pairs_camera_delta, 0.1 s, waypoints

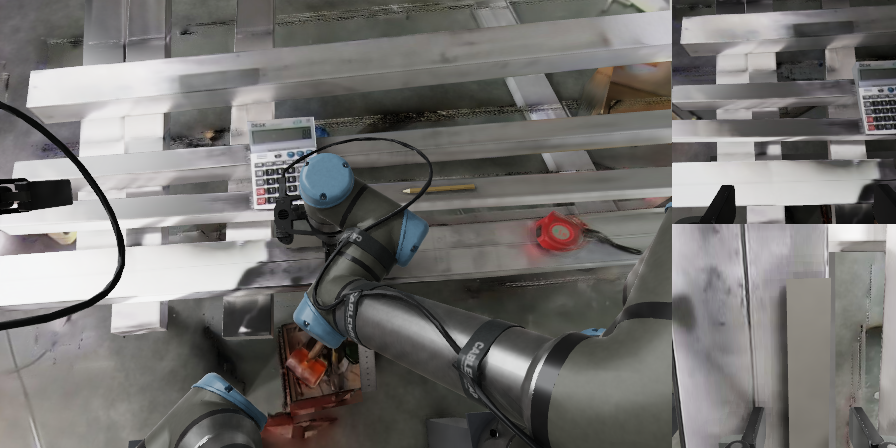R -10 31 932, 0 29 96, -5 -96 29, 57. L -355 -36 539, -1 -13 99, 100 -6 1, 87. Camera 901, 0 -35 -94

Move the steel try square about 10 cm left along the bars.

R: position x=+0 y=-10 z=-26 rotation rx=+0.0 ry=+0.3 rz=+0.3 grip=+3
